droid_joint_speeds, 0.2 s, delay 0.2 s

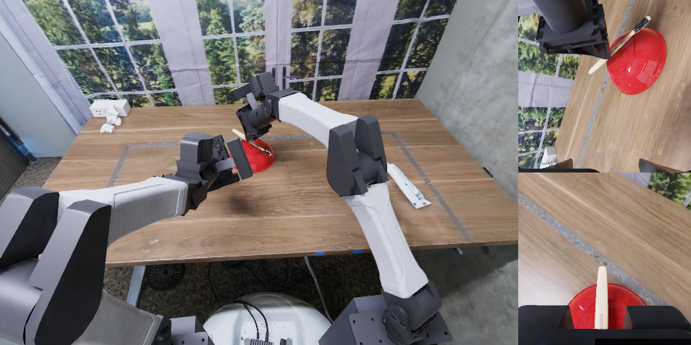R joints 24 142 131 -34 -10 -10, 558 20 89, 56 44 -70, 62 -79 0, 11. L joints -21 84 43 14 -7 62, 413 153 134, 86 -20 -46, -50 -30 -81, 74. Camera -98 55 622, 68 -7 -73, -10 -99 0

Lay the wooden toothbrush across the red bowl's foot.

[0.00, 0.00, -0.01, 0.01, 0.00, 0.00, 1.00, 0.00, 0.00, 0.00, 0.00, 0.00, 0.00, 0.00]
